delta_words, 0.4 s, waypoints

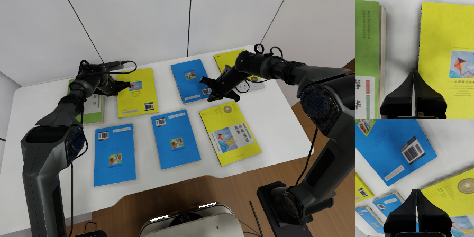R 134 601 352, -35 94 1, 89 33 -33, 0. L -278 647 406, -5 96 27, 98 -1 21, 0. Camera 664, 0 92 40, 100 0 0

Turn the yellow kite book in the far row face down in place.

R right 0 tipaway 0 L left 1 up 15 near 5 tipnear 1 cw 1 open 1
